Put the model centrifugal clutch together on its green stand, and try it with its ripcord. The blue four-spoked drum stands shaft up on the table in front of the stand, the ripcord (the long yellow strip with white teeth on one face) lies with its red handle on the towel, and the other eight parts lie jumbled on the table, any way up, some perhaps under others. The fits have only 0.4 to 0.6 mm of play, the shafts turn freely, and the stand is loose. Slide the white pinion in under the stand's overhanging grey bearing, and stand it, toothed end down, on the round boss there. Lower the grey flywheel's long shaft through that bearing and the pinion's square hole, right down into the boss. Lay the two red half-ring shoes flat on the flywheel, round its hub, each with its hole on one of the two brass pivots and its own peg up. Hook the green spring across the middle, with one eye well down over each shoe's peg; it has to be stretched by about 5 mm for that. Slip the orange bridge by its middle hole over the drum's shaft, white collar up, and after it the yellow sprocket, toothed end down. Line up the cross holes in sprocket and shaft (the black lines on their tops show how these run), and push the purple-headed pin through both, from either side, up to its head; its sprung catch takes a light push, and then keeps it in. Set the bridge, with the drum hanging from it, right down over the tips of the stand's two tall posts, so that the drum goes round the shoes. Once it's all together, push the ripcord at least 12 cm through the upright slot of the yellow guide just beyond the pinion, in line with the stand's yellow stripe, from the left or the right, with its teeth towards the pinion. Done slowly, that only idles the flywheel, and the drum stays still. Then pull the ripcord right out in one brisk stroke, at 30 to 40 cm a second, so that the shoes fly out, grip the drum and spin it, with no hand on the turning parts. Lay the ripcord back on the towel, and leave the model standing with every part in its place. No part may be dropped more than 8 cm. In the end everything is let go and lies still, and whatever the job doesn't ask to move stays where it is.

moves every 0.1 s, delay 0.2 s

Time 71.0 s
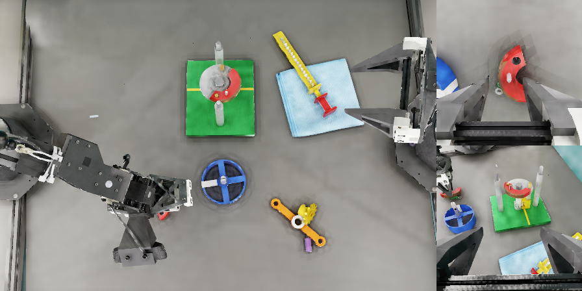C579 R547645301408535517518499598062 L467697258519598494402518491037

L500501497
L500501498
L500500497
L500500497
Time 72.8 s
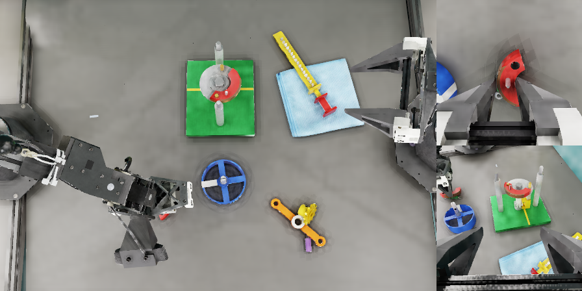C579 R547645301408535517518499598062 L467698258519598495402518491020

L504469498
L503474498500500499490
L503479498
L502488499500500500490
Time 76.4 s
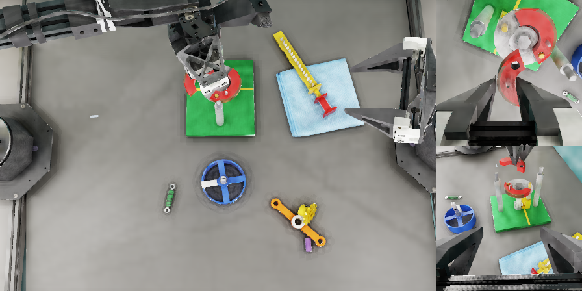C579 R547645301408535517518499598062 L488665320501600498550498414020

L503506503
L501505502
L501503501
L501502501
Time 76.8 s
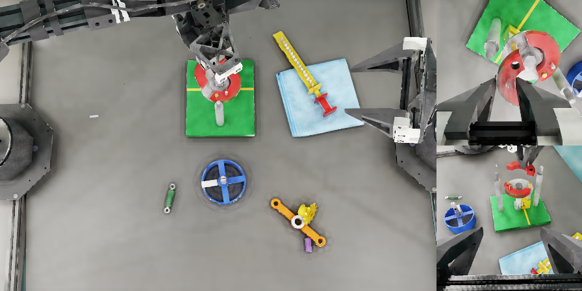C579 R547645301408535517518499598062 L490666321502600498555498416020

L501502501
L501502501
L500502501
hold
hold
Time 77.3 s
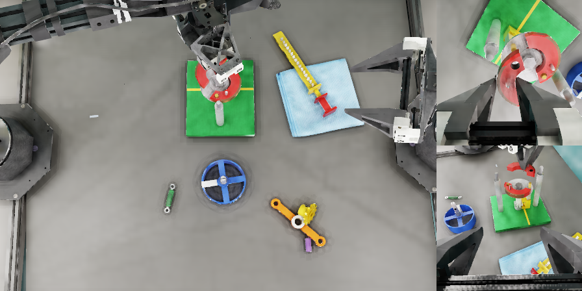C579 R547645301408535517518499598062 L490666321501600498555498416020

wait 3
L501501499
L500503499
L501506499501501500490
L501510498
L500512498
L498514498
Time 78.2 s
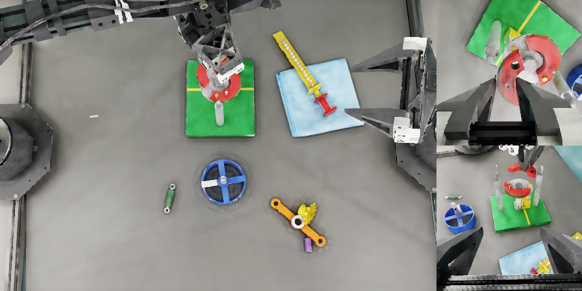C579 R547645301408535517518499598062 L491667322502600499555498417020

L498513497
L498511497
L497509497
L497507497
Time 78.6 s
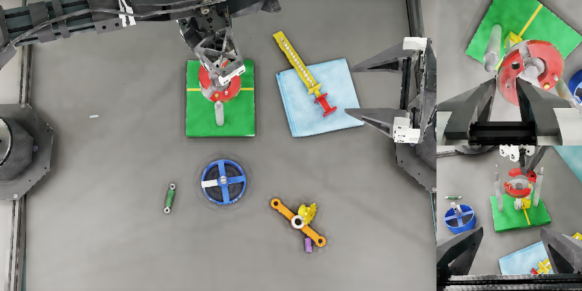C579 R547645301408535517518499598062 L491670322502600499555498417020

L497506496
L497505497
L497505497
L498503497
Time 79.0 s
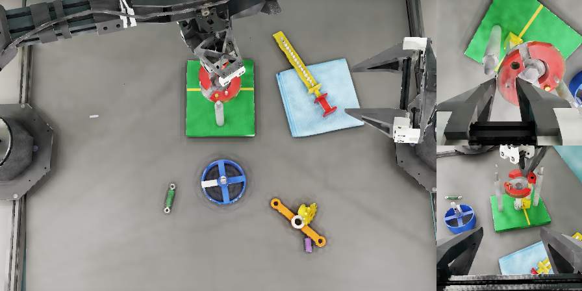C579 R547645301408535517518499598062 L491671322502600499555498417020

L499502498
L500501498
hold
hold
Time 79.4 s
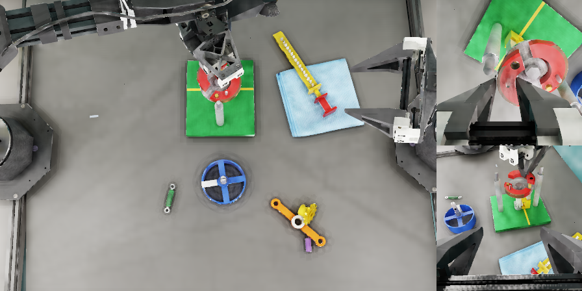C579 R547645301408535517518499598062 L491672322501600499555499417020

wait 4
L500501500
L500503500500501501490
L500502500
L499504500
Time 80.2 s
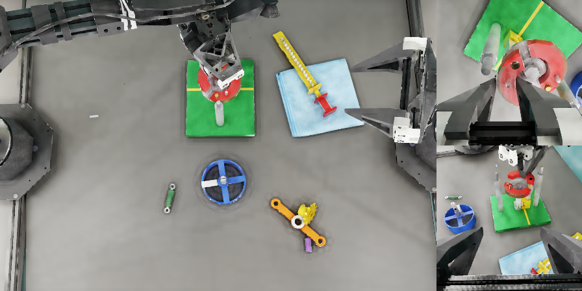C579 R547645301408535517518499598062 L491672321501600499555499416020

L500504500500500501490
L500504500
L499505500499500502490
L500504500
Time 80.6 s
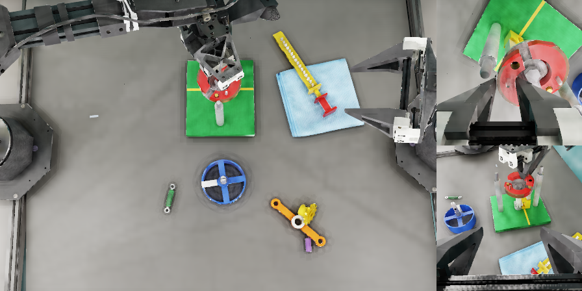C579 R547645301408535517518499598062 L491674321500600499555499416020

L500503500
L501502500
L501502500500500499490
L500502500
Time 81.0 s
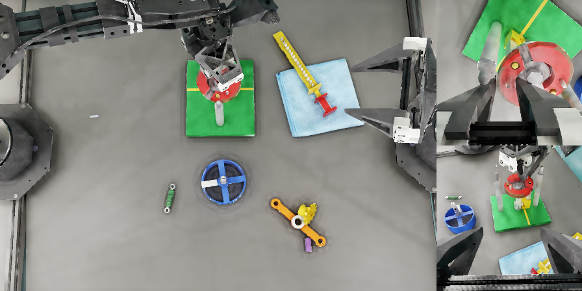C579 R547645301408535517518499598062 L490675321498600499554500416020

L500502500
L500502500500500499490
L499502500
L500500500
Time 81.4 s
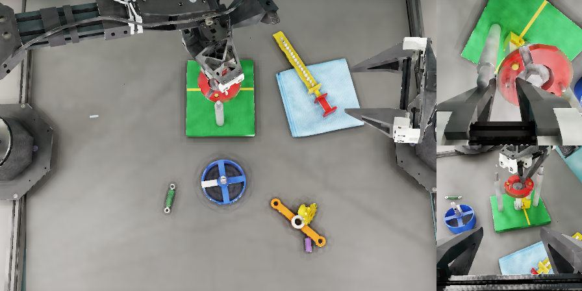C579 R547645301408535517518499598062 L491676321499600499555500416020

hold
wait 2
L500500500500500500514
L500500501500500500510
L500500500500500500508
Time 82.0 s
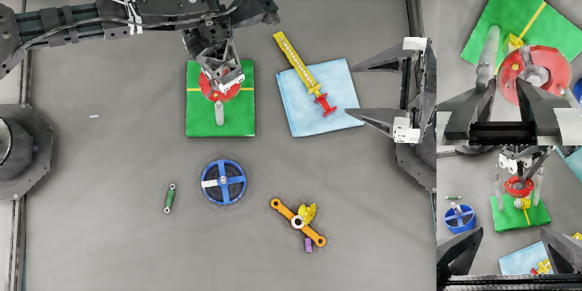C579 R547645301408535517518499598062 L491676321500600499555499416021

hold
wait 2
L502491501
L504481501500500498500
L504475501
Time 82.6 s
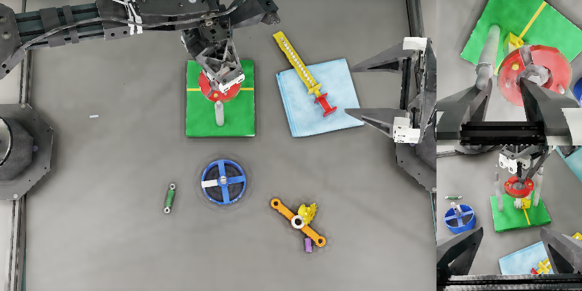C579 R547645301408535517518499598062 L491676321499600499554499416030

L503471501501500498500
L502478501
L501485500501500498500
L502489500
